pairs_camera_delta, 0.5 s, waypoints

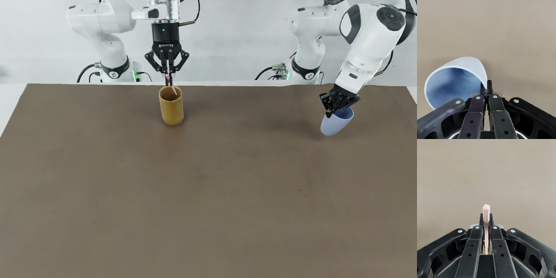R -117 -172 887, 2 92 39, -100 2 2, 8. L 395 -84 968, -9 58 81, -99 6 -16, 4. Camera 876, 2 -59 -81

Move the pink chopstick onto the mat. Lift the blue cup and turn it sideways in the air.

R: position x=-21 y=+49 z=-66 rotation rx=+16.8 ry=+1.0 rz=+2.8 grip=-8 | L: position x=-86 y=-13 z=-61 rotation rx=-4.9 ry=-26.4 rz=+18.6 grip=-4
